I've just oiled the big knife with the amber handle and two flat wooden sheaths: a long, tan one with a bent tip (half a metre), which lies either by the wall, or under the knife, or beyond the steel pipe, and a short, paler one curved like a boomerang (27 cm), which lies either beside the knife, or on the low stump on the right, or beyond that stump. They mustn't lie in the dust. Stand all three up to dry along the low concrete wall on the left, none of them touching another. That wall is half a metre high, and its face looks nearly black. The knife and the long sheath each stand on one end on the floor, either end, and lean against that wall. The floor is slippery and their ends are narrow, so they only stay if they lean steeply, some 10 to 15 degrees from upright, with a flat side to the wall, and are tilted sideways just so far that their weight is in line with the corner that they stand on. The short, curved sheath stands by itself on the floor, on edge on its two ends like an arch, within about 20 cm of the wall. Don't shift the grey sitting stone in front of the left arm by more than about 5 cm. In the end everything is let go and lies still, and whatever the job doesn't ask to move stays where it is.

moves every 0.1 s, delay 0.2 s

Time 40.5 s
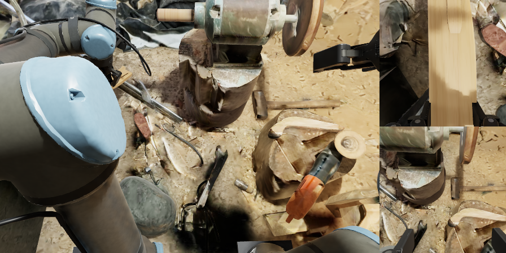C564 R570588324500587549600499503088 L419672370468592479586518452049

L469496452482529512490
L469497452482529512490
L469497452481529511490
L469497452481528511490
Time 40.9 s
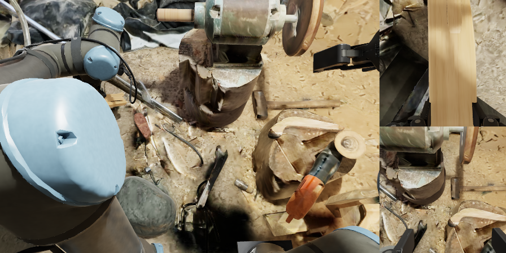C564 R570588324500587549600499503088 L408670352447581475559514421049

L468497452481528512490
L468497452481528512490
L468498454482527511490
L467500456483526510490
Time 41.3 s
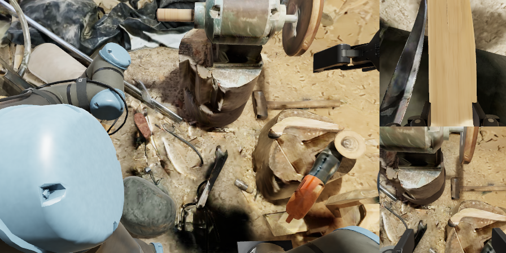C564 R570588324500587549600499503088 L396669334428566480526499403049

L465509467487520508490
L463517476490514506490
L465524489495506503490
L468526494497502501490
